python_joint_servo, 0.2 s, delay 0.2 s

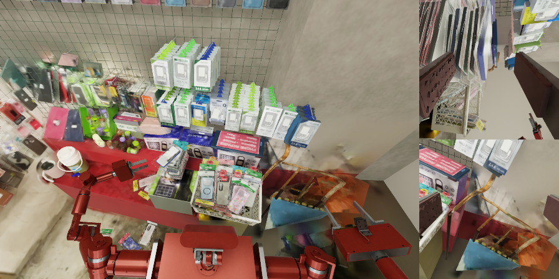R joints 144 32 -51 -109 126 98 19, 182 -487 548, 93 -2 -37, 10 -95 29, 94. L joints 41 44 -62 -58 -134 69 -7, 531 410 248, 48 -87 -6, -2 -7 100, 54. Camera -79 6 1198, 66 1 -75, 3 -100 2
right.servo_j([2.508, 0.567, -0.882, -1.911, 2.208, 1.717, 0.340])
right.gripper.move(0.094)
left.servo_j([0.708, 0.770, -1.090, -1.004, -2.342, 1.198, -0.123])
left.gripper.move(0.054)

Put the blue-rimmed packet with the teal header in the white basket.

left.servo_j([0.731, 0.915, -1.090, -0.978, -2.344, 1.105, -0.049])
